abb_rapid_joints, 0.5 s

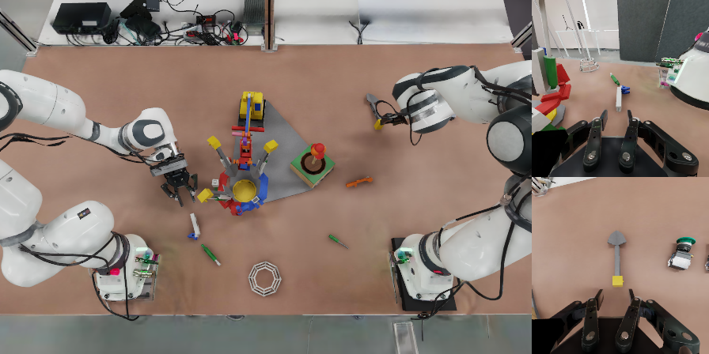R joints 26 14 -17 -142 73 167 -62, 511 -476 77, 30 21 -93, 9 -98 -19, 51. L joints 40 41 -52 -143 -2 120 144, 188 321 50, -82 -30 -50, -33 94 -2, 40. Camera -83 20 1058, 34 0 -94, 0 -100 0
T_ROB_R: MoveAbsJ [26.5,13.8,-16.6,-142.0,72.8,167.1,-62.3], vmax, fine, tool0;
T_ROB_R: g_MoveTo 51.3;
T_ROB_L: MoveAbsJ [39.7,40.7,-51.8,-142.6,-1.8,119.9,143.6], vmax, fine, tool0;
T_ROB_L: g_MoveTo 39.6;

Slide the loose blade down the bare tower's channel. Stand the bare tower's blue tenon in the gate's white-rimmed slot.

T_ROB_R: MoveAbsJ [25.0,21.7,-14.3,-135.9,81.0,166.5,-70.0], vmax, fine, tool0;
T_ROB_R: g_MoveTo 51.7;
T_ROB_L: MoveAbsJ [36.5,43.2,-49.6,-146.5,-1.0,127.2,142.7], vmax, fine, tool0;
T_ROB_L: g_MoveTo 39.1;
